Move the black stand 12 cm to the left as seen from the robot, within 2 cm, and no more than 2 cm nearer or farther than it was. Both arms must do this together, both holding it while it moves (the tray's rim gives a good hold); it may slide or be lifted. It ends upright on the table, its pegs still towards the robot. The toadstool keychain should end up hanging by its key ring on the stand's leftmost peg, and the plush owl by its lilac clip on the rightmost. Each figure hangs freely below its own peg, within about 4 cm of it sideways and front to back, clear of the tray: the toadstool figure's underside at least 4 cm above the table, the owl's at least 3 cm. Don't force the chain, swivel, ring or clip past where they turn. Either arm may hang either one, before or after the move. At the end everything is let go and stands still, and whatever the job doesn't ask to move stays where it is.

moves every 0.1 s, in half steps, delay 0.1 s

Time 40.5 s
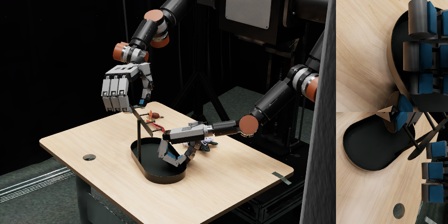C524 R474679657517596478576501565038e488634782 L514723630508596474411495455000e620650651

R522500493500506500500 L516500485500508500500
R528500491499504498500 L518500481497506500500
R527500489499504498500 L520500480497506500500
R519500492 L513500487
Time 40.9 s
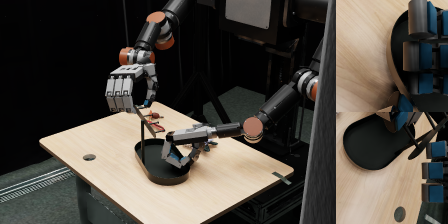C524 R478679655516596477579502562038e491636782 L518723627507596473409495459000e623652648

R519500492500504500500 L512500486500504500500
R524500489 L517500482500506500500
R521500491 L513500485
R517500492499502498500 L512500486500502500500
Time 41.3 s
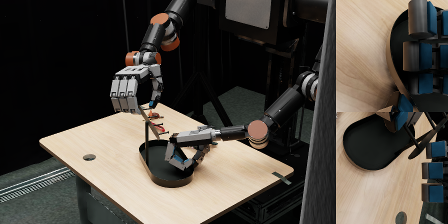C524 R482678653515596477580502560038e495637780 L521723624506596473408495462000e626652644

R520500490 L513500485500504500500
R521500488 L513500485
R517500489 L512498486500504500500
R515500491500500503500 L510498487
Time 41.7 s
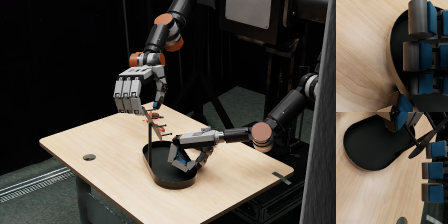C524 R485679651516596476581501559038e500636778 L524723621505596473407495464000e628653641

R514500492 L509500488
R512500493 L508500491
R509500493 L507500492500502500500
R509500493 L507500492
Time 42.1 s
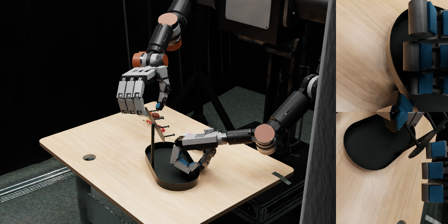C524 R488678649515596476581502559038e503635776 L526723619505596473406495466000e629653639

R508500494 L505498491
R508500494 L507500492
R508500494 L507500492
R508500494500498503500 L507498492500502500500
